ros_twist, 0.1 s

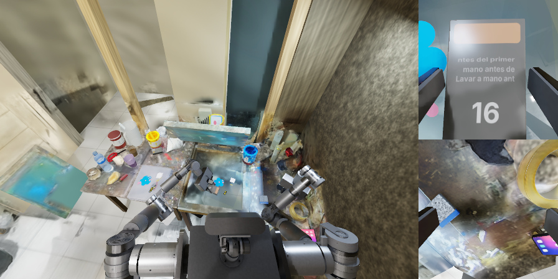R 376 -428 162, 0 -3 -100, -68 -73 2, 80. L 495 59 31, -21 -49 -85, -92 39 0, 62. Camera -93 53 1243, 66 2 -75, -1 -100 -3

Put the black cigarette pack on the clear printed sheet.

right_twist: {linear: {x: 0.000, y: 0.000, z: 0.000}, angular: {x: 0.00, y: 0.00, z: 0.00}}
right_gripper: {position: 0.080}
left_twist: {linear: {x: -0.003, y: 0.000, z: -0.004}, angular: {x: 0.00, y: 0.00, z: 0.00}}
left_gripper: {position: 0.069}
